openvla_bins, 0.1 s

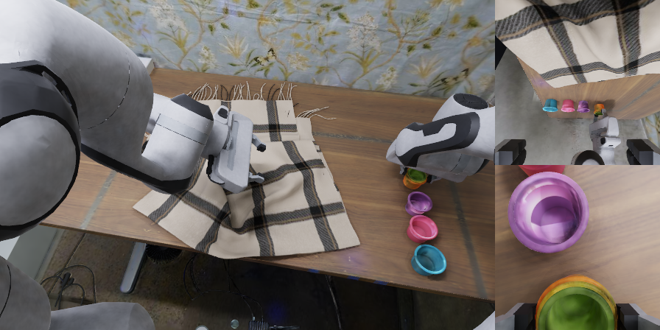R 490 29 917, 1 60 80, -91 -32 26, 58. L 30 -8 747, 85 37 38, 8 -79 60, 78. Camera 807, 0 -60 -80

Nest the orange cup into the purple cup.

128 122 121 128 128 128 178 128 128 128 128 128 128 254
